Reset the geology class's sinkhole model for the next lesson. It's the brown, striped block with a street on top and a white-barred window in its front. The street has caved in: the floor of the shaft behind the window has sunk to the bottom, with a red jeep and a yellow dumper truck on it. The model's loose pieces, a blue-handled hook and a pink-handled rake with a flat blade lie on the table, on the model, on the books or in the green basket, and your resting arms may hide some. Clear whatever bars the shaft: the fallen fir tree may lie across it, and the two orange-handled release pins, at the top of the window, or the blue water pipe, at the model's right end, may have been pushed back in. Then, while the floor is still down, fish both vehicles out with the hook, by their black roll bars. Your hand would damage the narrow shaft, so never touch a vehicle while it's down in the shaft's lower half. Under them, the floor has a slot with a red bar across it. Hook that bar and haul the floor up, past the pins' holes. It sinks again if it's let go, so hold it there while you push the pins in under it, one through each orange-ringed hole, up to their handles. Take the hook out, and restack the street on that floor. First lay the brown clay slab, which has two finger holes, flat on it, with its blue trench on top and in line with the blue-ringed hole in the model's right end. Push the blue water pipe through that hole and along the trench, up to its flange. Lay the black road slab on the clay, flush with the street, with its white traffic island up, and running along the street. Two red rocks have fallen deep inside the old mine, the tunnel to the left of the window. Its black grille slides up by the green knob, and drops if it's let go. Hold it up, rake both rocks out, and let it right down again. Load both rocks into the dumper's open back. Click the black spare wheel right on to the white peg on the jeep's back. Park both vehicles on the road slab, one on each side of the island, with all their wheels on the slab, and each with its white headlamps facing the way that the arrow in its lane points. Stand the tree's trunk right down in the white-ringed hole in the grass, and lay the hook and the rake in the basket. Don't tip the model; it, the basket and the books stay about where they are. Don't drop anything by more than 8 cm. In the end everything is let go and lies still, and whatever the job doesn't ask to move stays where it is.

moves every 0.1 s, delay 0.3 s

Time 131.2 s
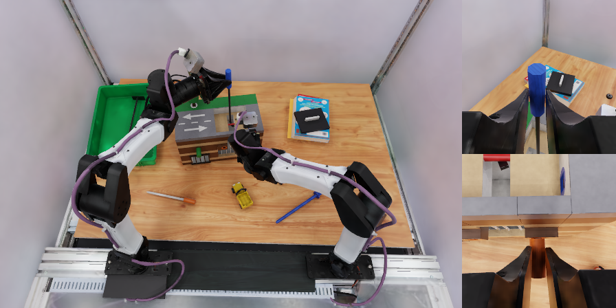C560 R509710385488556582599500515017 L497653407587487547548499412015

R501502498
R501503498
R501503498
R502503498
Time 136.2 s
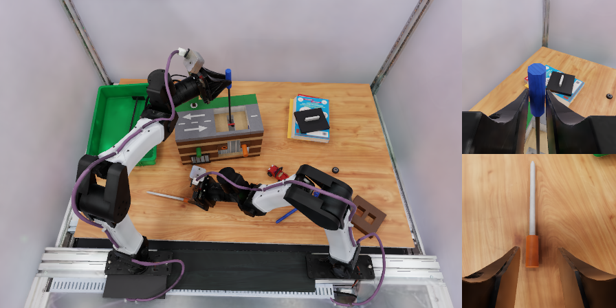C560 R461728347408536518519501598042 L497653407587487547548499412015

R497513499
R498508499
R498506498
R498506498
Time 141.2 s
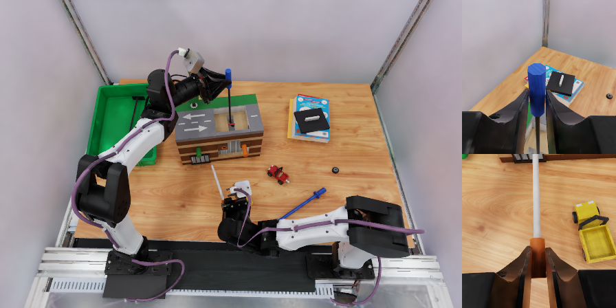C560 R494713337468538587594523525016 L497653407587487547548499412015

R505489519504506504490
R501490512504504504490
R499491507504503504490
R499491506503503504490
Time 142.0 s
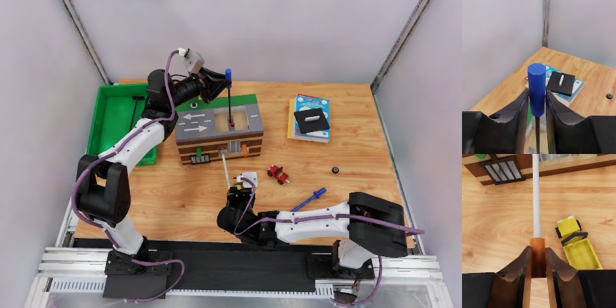C560 R497712344475537590596524517016 L497653407587487547548499412015

R503496504502503501490
R504499503
R504500501
R503501500
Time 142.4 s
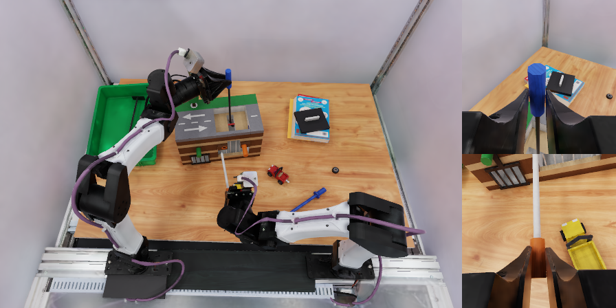C560 R496711345474534591595527517016 L497653407587487547548499412015

R502501500
R502502500
R501502499
R501502499
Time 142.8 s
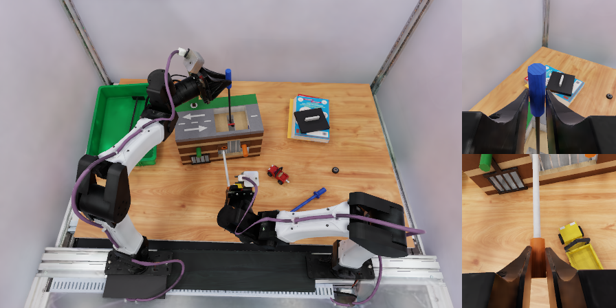C560 R497710345476533591595527515016 L497653407587487547548499412015

R501502499
R501502499
hold
hold
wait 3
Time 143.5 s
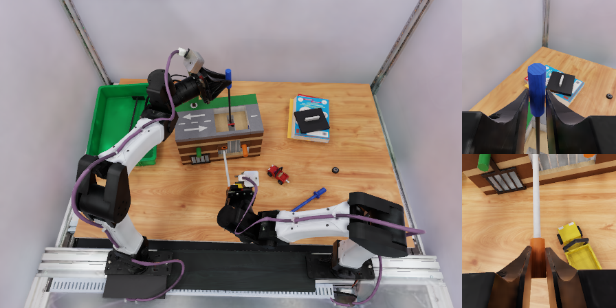C560 R497711345476533591595526515016 L497653407587487547548499412015

R500500502
R500500505501501500490
R500500506
R500499507
R498499506
R498500505
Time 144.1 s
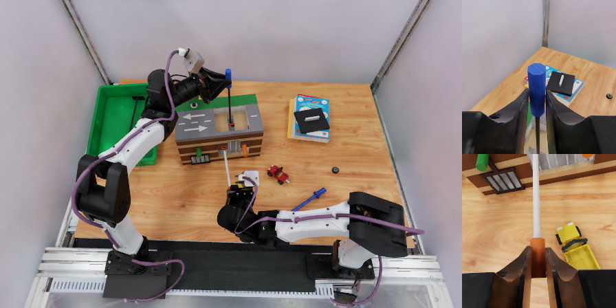C560 R497711346477533591596526515016 L497653407587487547548499412015

R497500503
R496500503
R496501503
R496501503
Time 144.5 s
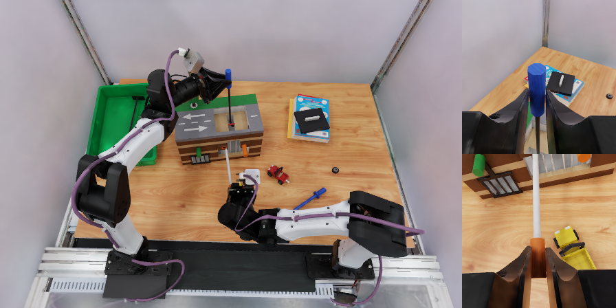C560 R498710347478533592596526514016 L497653407587487547548499412015

R496501503
R496501503
R495502503
R495502502
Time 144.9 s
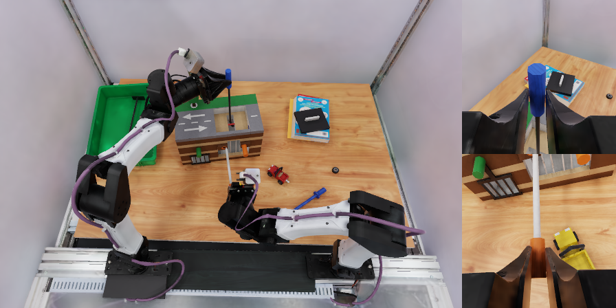C560 R498710348478533592596526513016 L497653407587487547548499412015

R495502502
R495502502
R495502502
R495502502
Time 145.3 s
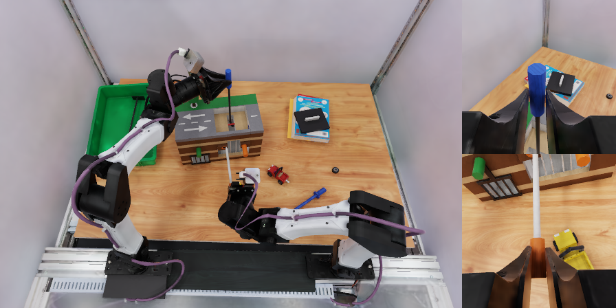C560 R498710348478532592596525514016 L497653407587487547548499412015

R495501502
R495501502
R495501502
R495501502
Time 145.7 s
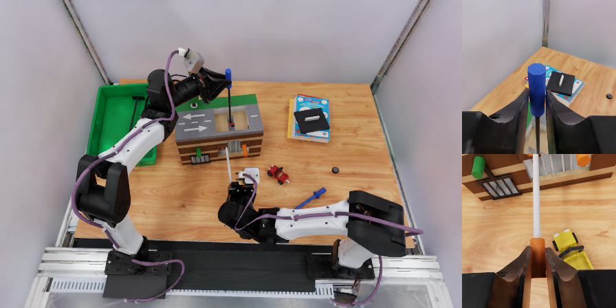C560 R498710348478533592596524514016 L497653407587487547548499412015

R495501502
R495501502
R495501502
R495501502
R495501502
R496501499
R496501496
R496502494498499502490
R496502491498499502490
R498502492
R498502493
R498501494
R498501494
R498501495
R498500494
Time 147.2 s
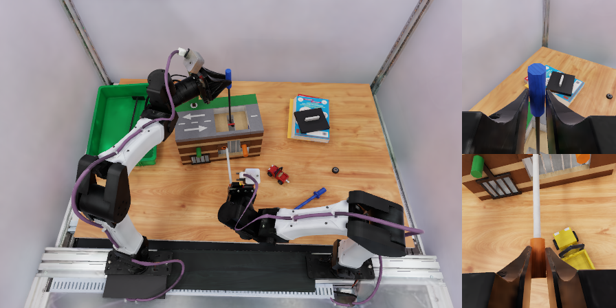C560 R498711348479533592596526513016 L497653407587487547548499412015

R498500495
R498500497
hold
R499498500
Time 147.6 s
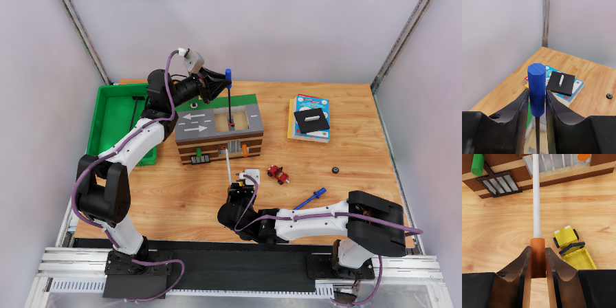C560 R498711346478534592596526514016 L497653407587487547548499412015

R499498500
R499498501
R499497501
R499498501
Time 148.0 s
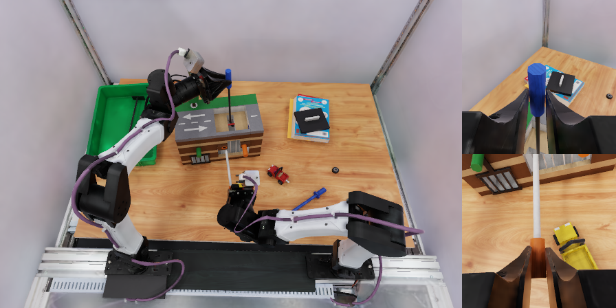C560 R498712346478534591596525513016 L497653407587487547548499412015

R499498501
R499497500
R499498501
R497498502
R495498503
R495498503
R495499504
R497501504
R498502504
R498503504
R497504503
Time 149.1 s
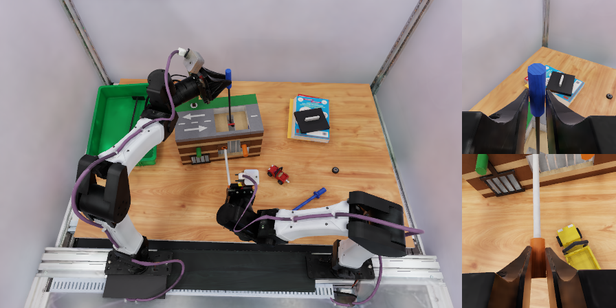C560 R497710346478534591595527514016 L497653407587487547548499412015

R497503503
R497503504
R497503504
R498503505
R498502504
R498502504
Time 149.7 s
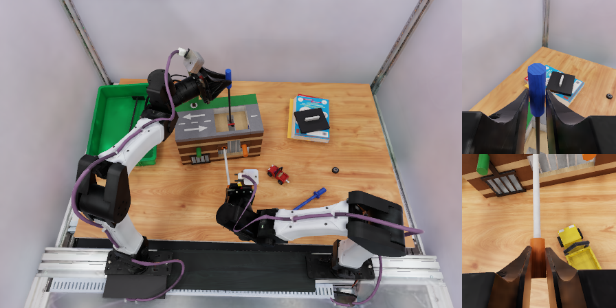C560 R497710347477534591595526514016 L497653407587487547548499412015

R498502503
R498502503
R499502503
R499502503
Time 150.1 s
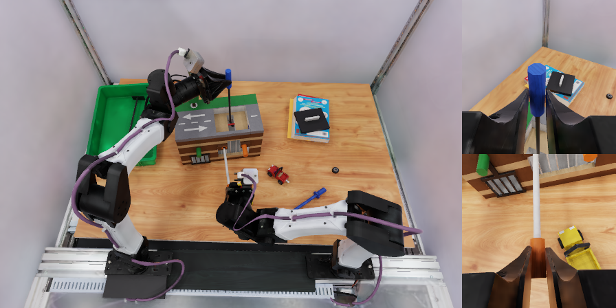C560 R496710347477534591595526514016 L497653407587487547548499412015

R499502502
hold
hold
hold
hold
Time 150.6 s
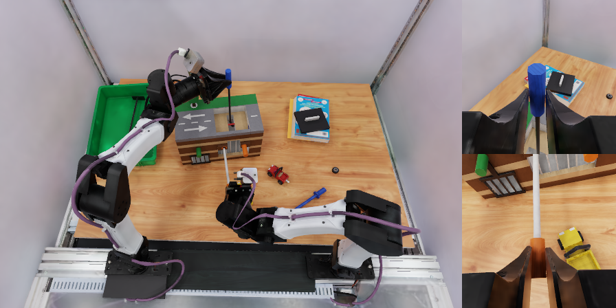C560 R496711348477534591596526514016 L497653407587487547548499412015

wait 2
R501500501
R501499502
R501499503
R501499503
R501499503
R501499503
R501499503
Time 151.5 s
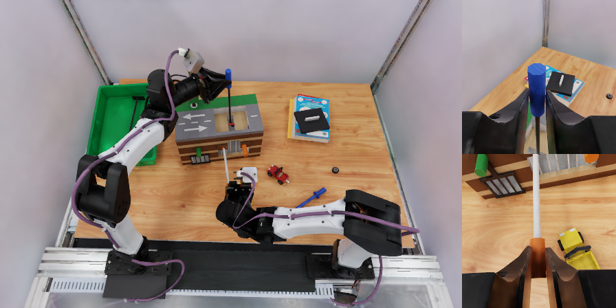C560 R496711349477534591596526514016 L497653407587487547548499412015

R502499503
R501500501
R501500500
hold
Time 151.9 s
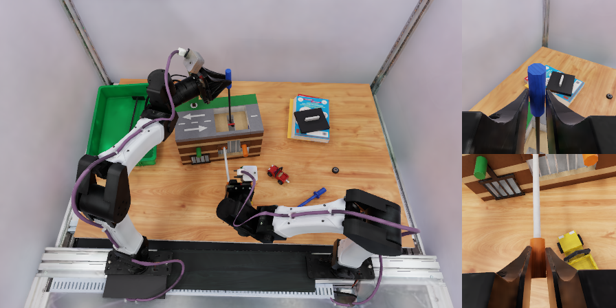C560 R496711350477534591596526514016 L497653407587487547548499412015

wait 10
R501500504
R500500509
R500500513
R499500515
R498500516
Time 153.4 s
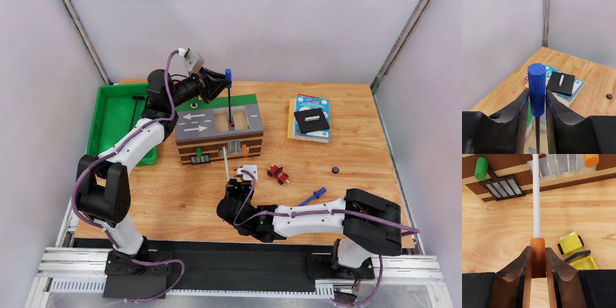C560 R496711350477534591595526514016 L497653407587487547548499412015

R497501517
R496501517
R496501518
R496500514
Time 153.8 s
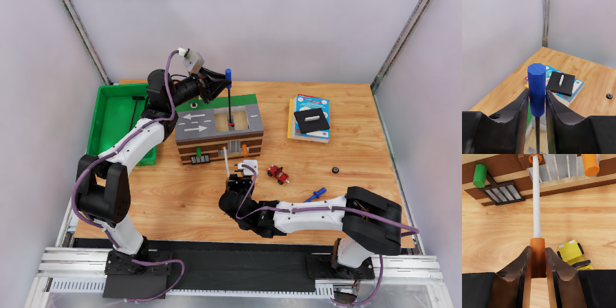C560 R496710354476534591595527515016 L497653407587487547548499412015

R496500510
R497499507
R497500505
R497500505
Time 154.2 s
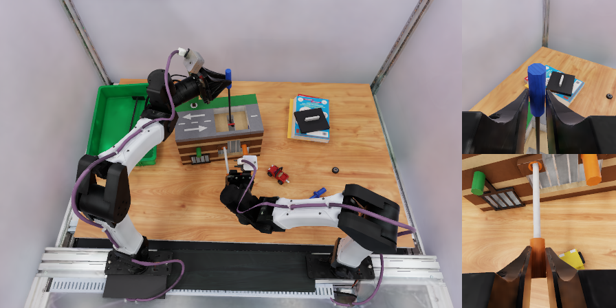C560 R496711357476534591595527515016 L497653407587487547548499412015

R497500505
R498500505
R499500503
hold
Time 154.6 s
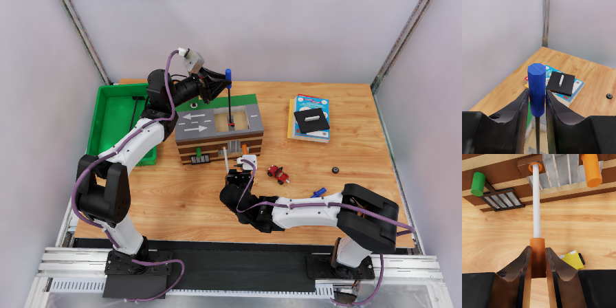C560 R496711358476534591595527515016 L497653407587487547548499412015

hold
hold
hold
R499499507
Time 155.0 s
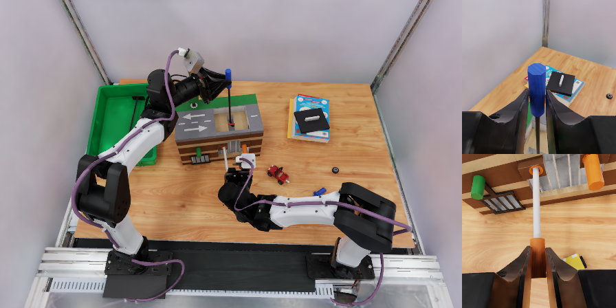C560 R495711359477534591595526514016 L497653407587487547548499412015

R499499514
R498499521
R497499524
R496499525
R496499526
R497499526
R497499526
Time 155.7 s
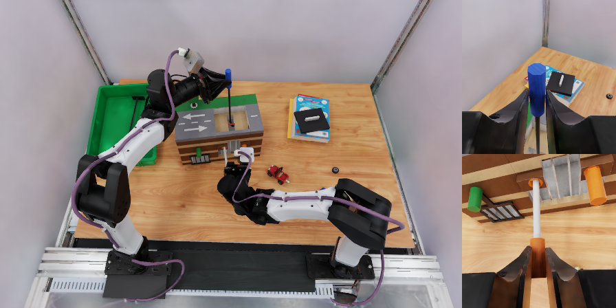C560 R494711365478534591596526513015 L497653407587487547548499412015

R497499521
R498499517
R499500512
R499499509
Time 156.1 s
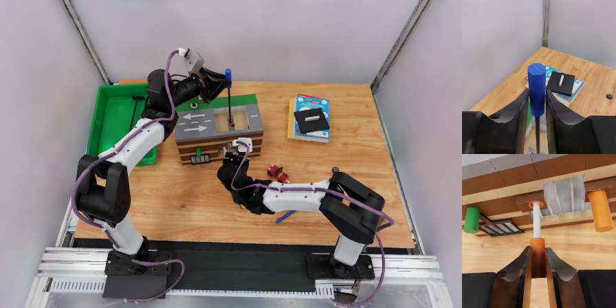C560 R493711373478535591596526513015 L497653407587487547548499412015

R499499508
R499499508
R499500508
R499499508
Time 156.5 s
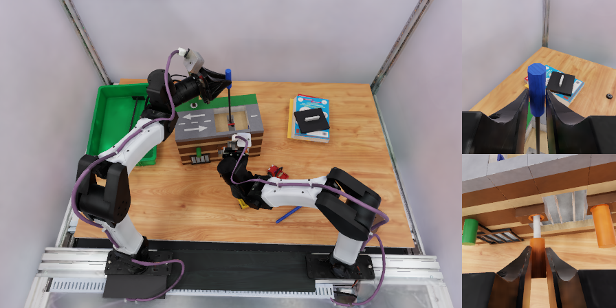C560 R493711376478535591596526513016 L497653407587487547548499412015

R499499508
R499499508
R498499509
R498499510501499501490
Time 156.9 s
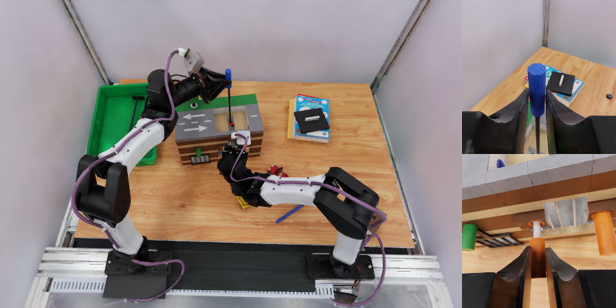C560 R493711378478535591596526513016 L497653407587487547548499412015

R498499510
R498499510
R499499507
R499499505
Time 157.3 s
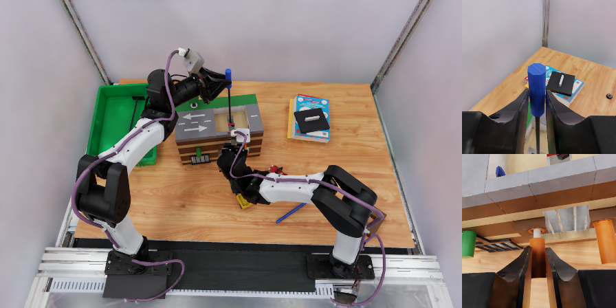C560 R492711380478534591596525513016 L497653407587487547548499412015

R500499503
R500499503
R500499503
R500499502
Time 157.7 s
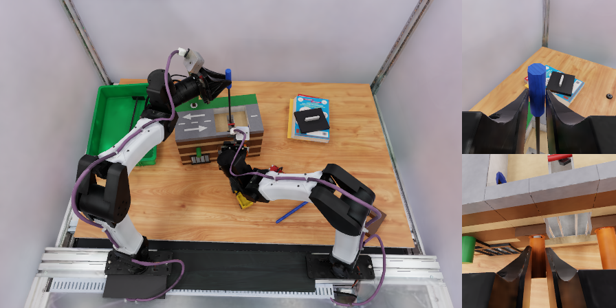C560 R492711381478534591596525514016 L497653407587487547548499412015

R499499502
hold
hold
hold
hold
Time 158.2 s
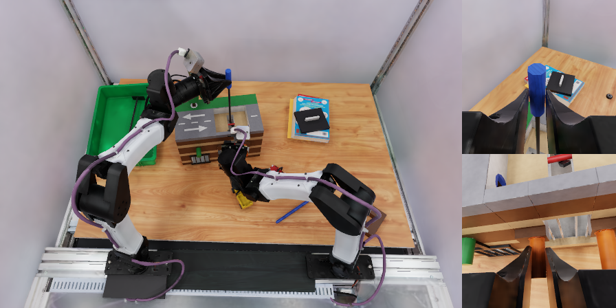C560 R492711382477534591596526514016 L497653407587487547548499412015

R499499500500500501526
R499499500500500501526
R499499500500500501523
hold
R499501498
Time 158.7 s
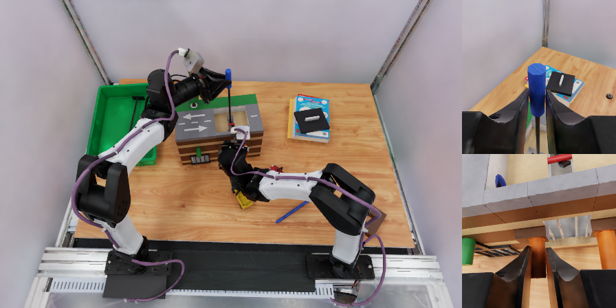C560 R492710383477534591595526514039 L497653407587487547548499412015

R499502498
R499501498
R499501498
R500501498
R500502499 L500503500
L500506501
L500508501
L500511500
L500513500
L500515501
L500513501
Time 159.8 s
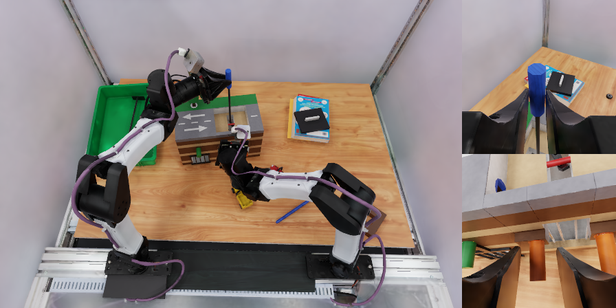C560 R492710383477533592595527514040 L497653407587486547548499412015

L500512501
L500510504
L498510506
L497509508
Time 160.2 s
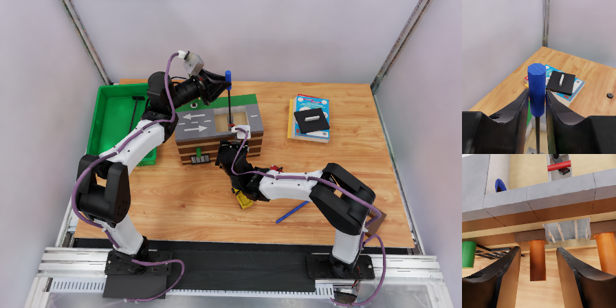C560 R492710383477533591595527514040 L496654407587486547548500412015

L497509510
L496509512
L495508514
L495506513
L496504513
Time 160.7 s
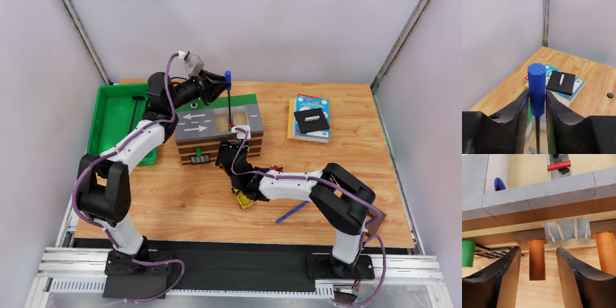C560 R492710383477534591595527514040 L496655408587486547548500412015

L498503510
L499503508
L499503506
L500504505
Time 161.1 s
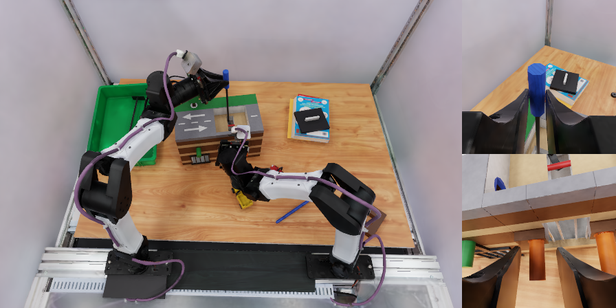C560 R492710383477534591595527514040 L495656410587486548548500412015

L500505505
L500505505
L500505505
L500504503
L500503501
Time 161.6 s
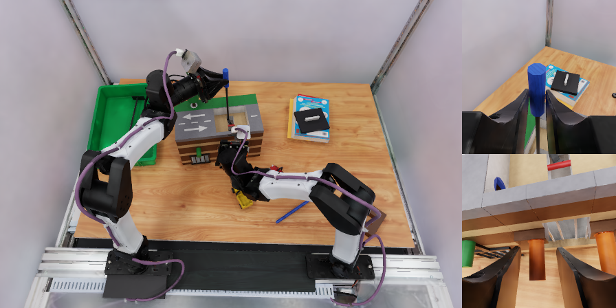C560 R492711383477534591595527514040 L495656411587486548548500412015

hold
hold
hold
R502494491 L500494500
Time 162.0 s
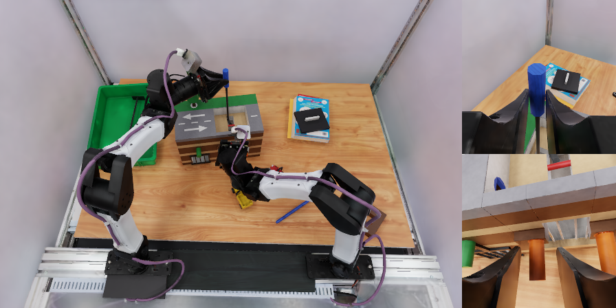C560 R492711383477534591595526514040 L495657412587486547548500412015

R504489483 L500489500
R508482474 L500484500
R510473465 L500483499
R511470469 L500478498
R512474476502503501500 L500471497
R513487487502504499500 L499462495
R513497492501504497500 L499456494
